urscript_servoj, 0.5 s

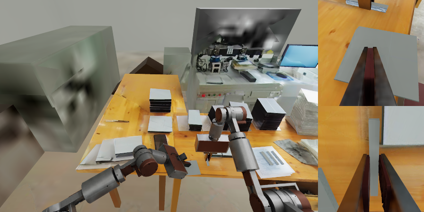R joints 143 -93 -93 -62 1 114 7, 555 -256 16, 1 0 -100, -4 -100 0, 8. L joints -114 -103 148 -78 -24 51 13, 511 -144 24, 24 -74 -63, -95 -31 0, 0. Torso joints 28. Base. Camera 55 0 710, 82 0 -58, 1 -100 0
servoj([2.4905, -1.6197, -1.6278, -1.0841, 0.0180, 1.9984, 0.1242]) # right
rq_move(231) # right
servoj([-1.9817, -1.8059, 2.5895, -1.3611, -0.4214, 0.8964, 0.2353]) # left
rq_move(255) # left
set_torso([0.028])
set_base([0.000, 0.000, 0.0000])

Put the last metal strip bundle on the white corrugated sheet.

servoj([2.5285, -1.6079, -1.6239, -1.1424, 0.0263, 2.0978, 0.0889]) # right
rq_move(255) # right
servoj([-1.9811, -1.8055, 2.5895, -1.3620, -0.4201, 0.8965, 0.2353]) # left
set_base([0.000, 0.000, -0.0004])
